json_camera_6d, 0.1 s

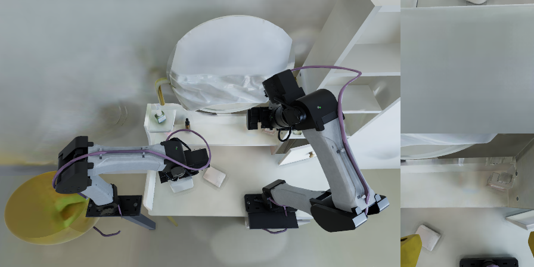R 217 -41 667, 1 2 100, 100 -2 -1, 94. L -83 146 810, -7 27 96, 96 -26 14, 85. Camera 878, -1 -50 -87
{"right": {"position": [0.217, -0.041, 0.667], "rotation": [-0.023, -1.000, 0.021, 1.000, -0.023, -0.012], "gripper": 0.094}, "left": {"position": [-0.083, 0.146, 0.810], "rotation": [-0.284, -0.928, 0.240, 0.957, -0.257, 0.138], "gripper": 0.085}}

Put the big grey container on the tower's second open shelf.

{"right": {"position": [0.217, -0.040, 0.667], "rotation": [-0.022, -1.000, 0.020, 1.000, -0.023, -0.012], "gripper": 0.094}, "left": {"position": [-0.081, 0.146, 0.811], "rotation": [-0.232, -0.941, 0.247, 0.971, -0.210, 0.111], "gripper": 0.064}}
